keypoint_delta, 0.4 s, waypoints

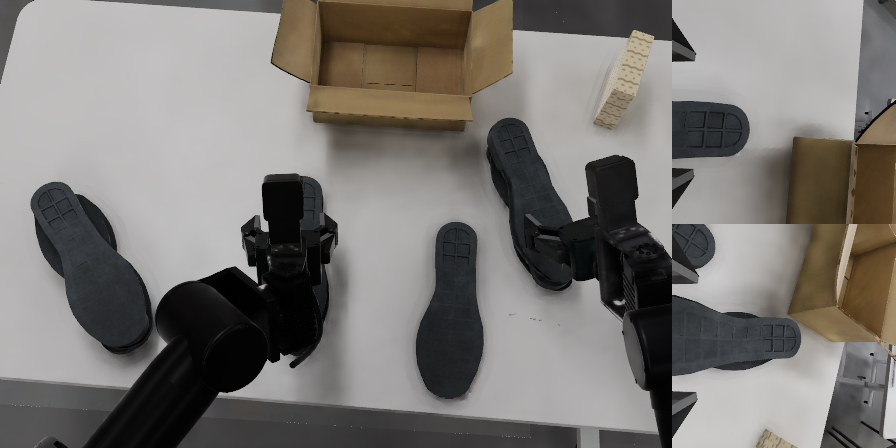R 284 988 393, -21 71 68, 96 0 30, 79. L -60 1027 397, -3 68 73, 100 0 4, 78. Camera 1094, 0 93 36, 100 0 0

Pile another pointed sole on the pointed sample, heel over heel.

R481521575490495499496494508 L429474486468502512464501473
